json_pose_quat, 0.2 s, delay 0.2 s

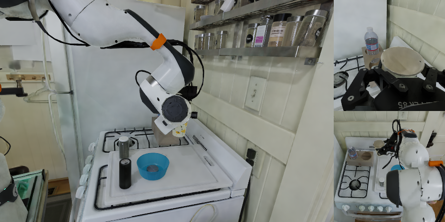R 655 66 239, 56 75 -36, 81 -59 1, 82. Camera 246 -548 498, 46 83 -32, 88 -46 6
{"arm": {"position": [0.655, 0.066, 0.239], "rotation": [0.251, -0.734, -0.375, -0.507], "gripper": 0.082}}

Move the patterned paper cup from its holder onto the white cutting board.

{"arm": {"position": [0.639, -0.034, 0.208], "rotation": [0.257, -0.734, -0.367, -0.511]}}
